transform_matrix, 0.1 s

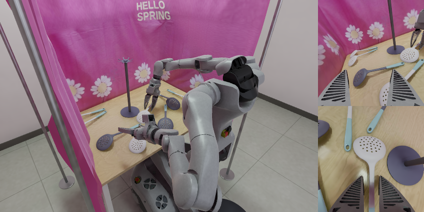R 607 -33 29, -3 36 -93, 84 51 17, 43. L 356 283 175, 92 5 -39, -8 -95 -32, 119. Camera -391 696 897, 63 -53 -57, -64 -77 0
right matrix: -0.539 0.842 -0.027 0.607 0.782 0.512 0.355 -0.033 0.313 0.170 -0.934 0.029; gripper: 0.043
left matrix: 0.387 -0.081 0.919 0.356 -0.322 -0.945 0.052 0.283 0.864 -0.316 -0.392 0.175; gripper: 0.119

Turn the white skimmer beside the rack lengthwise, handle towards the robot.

right matrix: -0.538 0.842 -0.027 0.607 0.782 0.511 0.356 -0.032 0.313 0.170 -0.934 0.029; gripper: 0.044
